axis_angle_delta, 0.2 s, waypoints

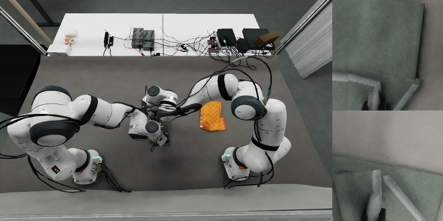R 321 46 82, 0 0 -100, 99 13 0, 12. L 139 52 29, 0 -1 -100, -100 -6 0, 12. Camera -63 -5 1060, 39 -2 -92, -2 -100 2

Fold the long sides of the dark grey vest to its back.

right position: 1.2 -1.2 2.9; rotation: 0.14 0.15 -0.98 3.7; gripper: 0.0
left position: 0.1 0.2 4.9; rotation: 0.34 0.05 -0.94 2.7; gripper: 0.0
